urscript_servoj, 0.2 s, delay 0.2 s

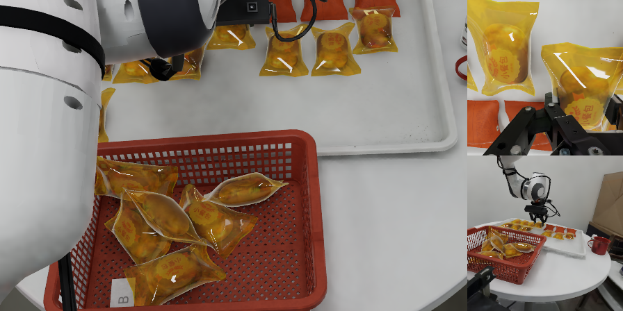R joints 8 68 -5 -68 9 154 -8, 810 69 62, 29 4 -96, -15 99 0, 49. Camera -97 -209 855, 61 21 -76, 19 -97 -12
servoj([0.1436, 1.1941, -0.0921, -1.1865, 0.1496, 2.6826, -0.1482])
rq_move(114)

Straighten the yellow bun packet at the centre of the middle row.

servoj([0.1566, 1.1382, -0.1009, -1.2634, 0.1512, 2.6635, -0.1351])
rq_move(230)
